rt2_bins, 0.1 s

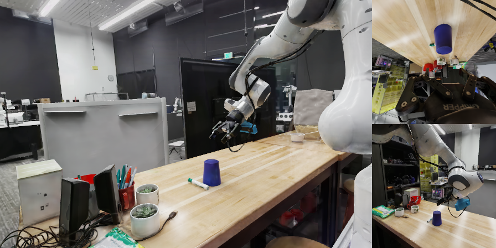R 538 -103 180, 20 75 -63, -97 25 0, 87. Camera -26 547 358, 76 -64 -12, -65 -76 -4

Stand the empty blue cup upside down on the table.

0 128 128 128 128 128 128 1
